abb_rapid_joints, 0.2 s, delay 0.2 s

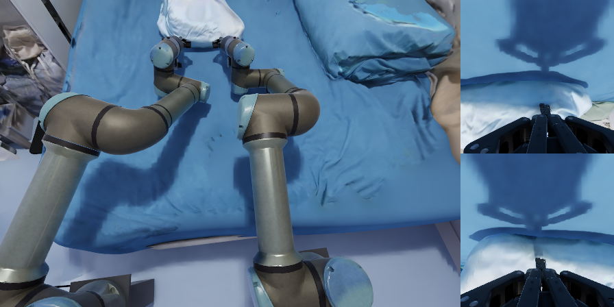R joints 89 -15 47 -185 -79 -5, 1027 -139 56, 88 19 -44, -21 98 0, 0. L joints 65 -16 45 -183 -78 -5, 1013 51 71, 88 -17 -44, 19 98 0, 0. Camera 84 -18 759, 43 -12 -89, -12 -99 7
T_ROB_R: MoveAbsJ [88.7,-15.4,46.5,-184.7,-78.5,-5.5], vmax, fine, tool0;
T_ROB_R: g_MoveTo 0.1;
T_ROB_L: MoveAbsJ [65.4,-15.9,45.1,-182.9,-78.4,-5.2], vmax, fine, tool0;
T_ROB_L: g_MoveTo 0.0;

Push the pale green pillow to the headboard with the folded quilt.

T_ROB_R: MoveAbsJ [88.9,-11.1,37.3,-179.8,-78.7,-5.4], vmax, fine, tool0;
T_ROB_R: g_MoveTo 0.4;
T_ROB_L: MoveAbsJ [66.2,-12.0,36.5,-178.3,-79.0,-4.9], vmax, fine, tool0;
